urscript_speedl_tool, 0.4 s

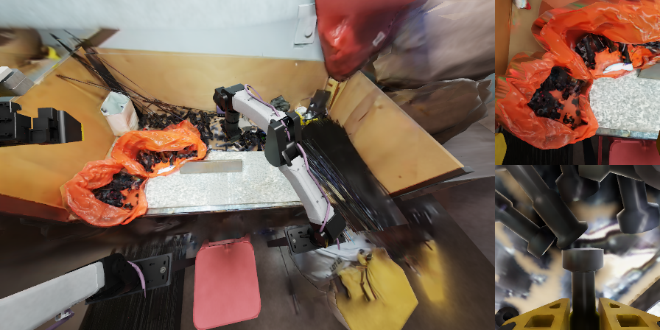R -43 515 470, -7 99 9, 57 12 -82, 18. L -390 242 196, -9 89 45, 98 0 19, 94. Camera 550, 7 85 53, 100 -8 0

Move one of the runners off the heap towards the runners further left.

speedl(in_tool([0.001, 0.000, -0.002, 0.00, -0.01, 0.00]), a=5) # right
rq_move(160) # right
speedl(in_tool([0.000, 0.000, 0.000, 0.00, 0.00, 0.00]), a=5) # left
rq_move(0) # left
